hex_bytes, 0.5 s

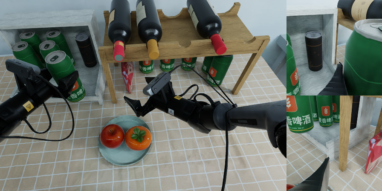R -29 447 374, -74 24 63, 64 0 76, 98. L -240 369 382, 43 15 89, 90 -3 -43, 65. Camera 595, -3 79 62, 100 3 0

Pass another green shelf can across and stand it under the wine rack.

8B05F37ED9C07EF78601282BAE987265C7E98167F2
